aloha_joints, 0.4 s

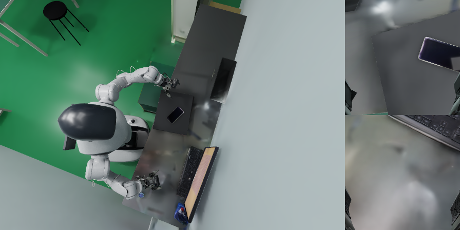R joints -107 -79 124 -134 -52 -29 62, 358 -343 190, 79 21 -57, 26 -96 1, 121. L joints 79 -48 -110 -122 33 -13 -73, 461 336 328, 76 -28 -59, -40 -91 -8, 121. Camera 447 -107 1373, -1 23 -97, 100 3 0
[1.382, -0.846, -1.913, -2.134, 0.583, -0.228, -1.283, 1.00, -1.874, -1.377, 2.164, -2.336, -0.907, -0.507, 1.088, 1.00]

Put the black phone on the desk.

[1.341, -0.704, -1.769, -2.037, 0.535, -0.466, -1.225, 0.94, -1.874, -1.377, 2.164, -2.336, -0.907, -0.507, 1.088, 1.00]
